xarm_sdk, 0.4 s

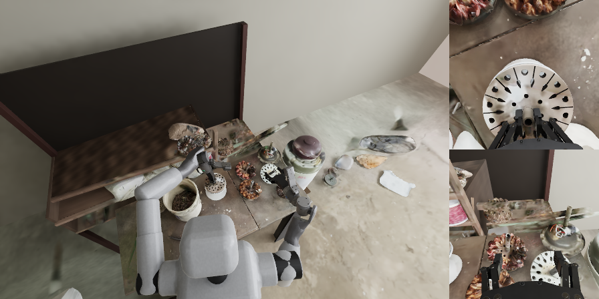R 471 -321 261, 93 28 -25, 29 -96 1, 72. L 518 6 134, 0 -23 -97, -100 -3 1, 16. Camera -96 -37 1216, 62 -3 -79, -8 -100 -3
right.set_servo_cartesian([471.4, -321.4, 261.2, 178.6, -75.5, 18.5])
right.set_gripper_position(850)
left.set_servo_cartesian([517.8, 6.2, 134.0, 179.6, -13.1, -88.2])
left.set_gripper_position(188)

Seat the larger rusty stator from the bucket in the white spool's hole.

left.set_servo_cartesian([519.1, 5.3, 130.8, 179.5, -13.3, -88.1])
left.set_gripper_position(0)
